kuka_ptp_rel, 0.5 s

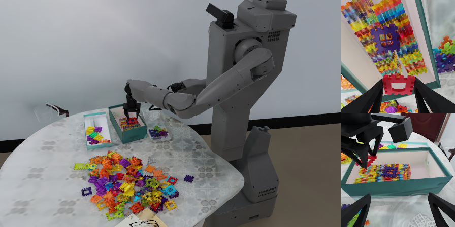R joints 30 -3 -2 125 -4 -27 -1, 449 -246 141, 93 -2 -37, -2 -100 0, 89. L joints 66 6 -88 -69 -19 45 81, 574 -165 123, 2 5 -100, -94 34 0, 47. Camera 942 1492 1309, -29 -77 -56, -94 35 0

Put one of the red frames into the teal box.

L: PTP_REL {A1 -2.02, A2 -0.91, A3 -0.31, A4 2.63, A5 -0.03, A6 -1.25, A7 -2.39}
L: GRIP(36.0)
